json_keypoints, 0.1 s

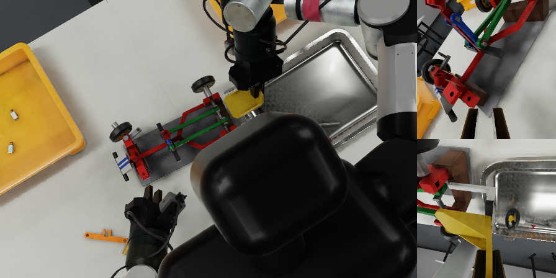R 301 -198 157, -49 18 -86, -6 -98 -17, 5. L 234 124 84, 72 -45 -53, -70 -47 -54, 16. Camera 89 63 1285, 15 -9 -98, -53 -85 0
{"right": {"points": [359.7, -218.9, 260.0, 302.1, -185.3, 159.5, 300.6, -209.8, 155.2]}, "left": {"points": [148.1, 178.2, 147.6, 221.9, 115.4, 74.7, 246.7, 132.1, 94.1]}}

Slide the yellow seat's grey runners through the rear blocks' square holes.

{"right": {"points": [359.6, -216.9, 260.7, 302.2, -184.1, 160.0, 300.5, -203.7, 156.6]}, "left": {"points": [148.0, 178.2, 147.6, 222.0, 115.5, 74.7, 246.5, 132.0, 93.9]}}
